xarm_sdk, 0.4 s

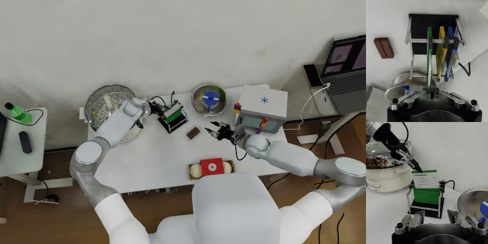R 546 -114 223, 65 57 -50, 66 -75 0, 43. L 696 84 185, 35 -59 -73, 86 51 1, 2. Camera 14 57 1409, 43 -3 -90, -11 -99 -2
right.set_servo_cartesian([545.5, -114.4, 223.4, -179.9, -60.0, 41.1])
right.set_gripper_position(407)
left.set_servo_cartesian([696.3, 84.4, 185.2, 179.5, 43.4, 120.2])
left.set_gripper_position(14)

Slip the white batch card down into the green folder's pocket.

right.set_servo_cartesian([545.4, -114.5, 223.2, -179.9, -60.0, 41.2])
right.set_gripper_position(409)
left.set_servo_cartesian([697.1, 84.5, 179.4, 179.3, 38.5, 120.3])
left.set_gripper_position(0)
